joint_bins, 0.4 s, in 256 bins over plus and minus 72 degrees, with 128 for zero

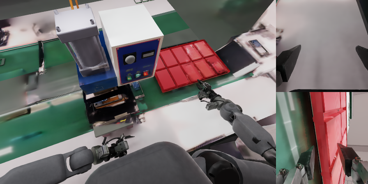R joints -121 31 65 95 -24 9 7, 439 -595 44, 93 -4 -36, 36 -1 93, 39. L joints 137 30 -67 -141 -55 3 4, 188 -29 82, 0 -82 -57, -100 0 1, 87. Camera 95 -4 880, 44 -16 -88, -34 -94 0

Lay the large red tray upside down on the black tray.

126 128 131 129 128 128 127 115 128 128 128 128 128 128 128 255
